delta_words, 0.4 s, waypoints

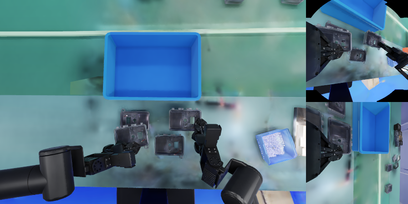R 183 780 -26, 2 80 60, 100 -1 -1, 4. L -89 759 -131, 52 85 9, 16 1 -99, 4. Camera 881, -3 100 7, 100 3 0

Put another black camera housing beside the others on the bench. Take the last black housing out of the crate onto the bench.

R left 25 down 12 near 2 cw 3 close 4 L right 1 down 19 near 22 cw 4 close 4
